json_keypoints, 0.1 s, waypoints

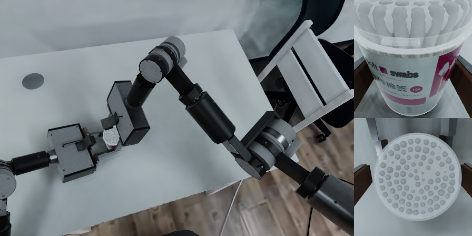R 499 80 71, -5 34 -94, 99 11 -1, 71. L 499 86 29, 16 -93 -34, -98 -18 0, 53. Camera 226 87 761, 37 -26 -89, -29 -94 16
{"right": {"points": [504.9, 39.0, 183.7, 454.5, 75.2, 71.5, 544.5, 85.1, 70.8]}, "left": {"points": [479.8, 196.9, 69.7, 463.5, 79.4, 29.0, 535.4, 92.2, 28.8]}}

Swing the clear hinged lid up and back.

{"right": {"points": [504.8, 37.7, 183.6, 456.4, 74.4, 71.0, 544.7, 83.9, 71.1]}, "left": {"points": [480.4, 196.9, 70.7, 467.7, 80.6, 28.7, 531.8, 91.7, 28.9]}}
